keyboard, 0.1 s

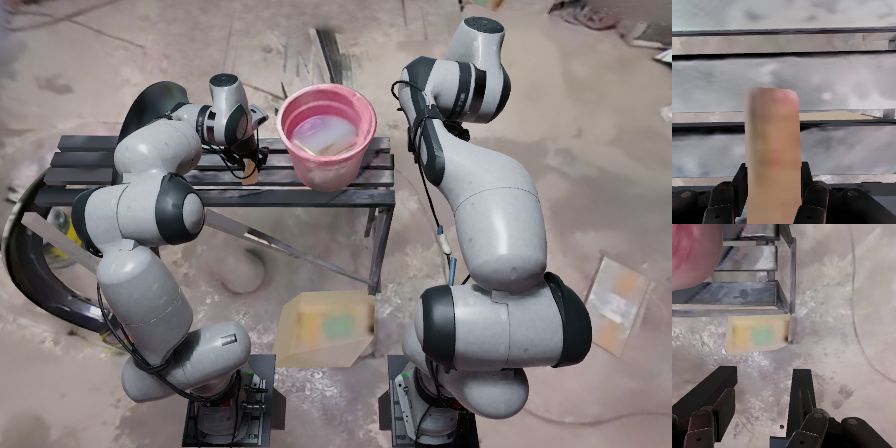R 228 789 598, -7 100 -5, 100 7 -1, 56. L -267 1058 763, 2 100 -4, 100 -2 -1, 43. Camera 2039, 0 88 47, 100 0 0

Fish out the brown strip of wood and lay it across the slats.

R> x1 L> f3 x40
